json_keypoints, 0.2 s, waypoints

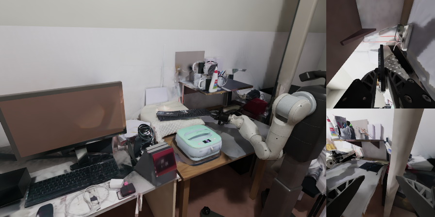R 250 -408 258, 90 35 -26, 36 -93 1, 82. L 541 251 165, 85 52 -1, -1 0 -100, 15. Camera -473 1065 744, 85 -34 -40, -37 -93 0
{"right": {"points": [142.3, -449.8, 289.7, 231.9, -360.6, 257.6, 268.8, -456.1, 258.5]}, "left": {"points": [438.6, 188.3, 166.0, 540.5, 251.2, 147.1, 541.1, 251.1, 182.4]}}

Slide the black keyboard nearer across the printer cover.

{"left": {"points": [415.7, 175.3, 165.3, 517.1, 239.4, 154.6, 517.2, 239.4, 174.6]}}
